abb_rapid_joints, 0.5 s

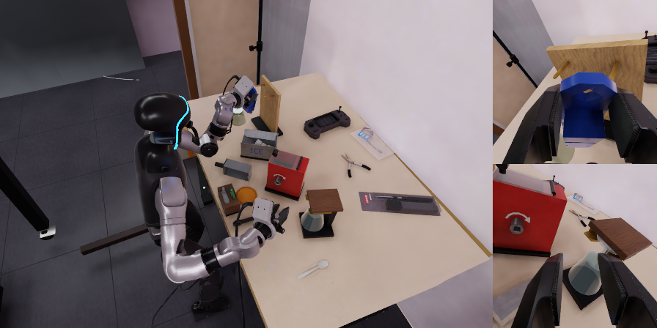R joints 8 -59 -30 -17 42 11 40, 296 -236 190, 83 53 -19, 56 -76 34, 30. L joints -69 0 14 -12 85 78 -44, 391 240 258, 84 49 -24, 40 -85 -33, 36. Camera 29 -636 965, 23 60 -77, 93 -36 0
T_ROB_R: MoveAbsJ [8.4,-59.2,-29.7,-17.2,42.1,10.6,39.5], vmax, fine, tool0;
T_ROB_R: g_MoveTo 30.4;
T_ROB_L: MoveAbsJ [-69.4,0.1,13.8,-11.9,85.2,77.7,-43.7], vmax, fine, tool0;
T_ROB_L: g_MoveTo 35.8;

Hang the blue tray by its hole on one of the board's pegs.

T_ROB_R: g_MoveTo 30.5;
T_ROB_L: MoveAbsJ [-73.9,8.9,33.4,1.5,75.6,73.0,-68.8], vmax, fine, tool0;
T_ROB_L: g_MoveTo 0.0;
